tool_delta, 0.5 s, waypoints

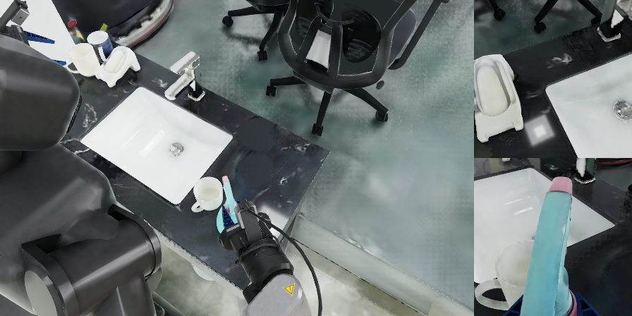R -19 766 328, -41 34 84, 90 0 44, 31. L -517 642 745, 68 59 43, 55 -1 -84, 101. Camera 900, -1 85 52, 100 1 0

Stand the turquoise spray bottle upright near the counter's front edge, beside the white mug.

R499499500500500500518
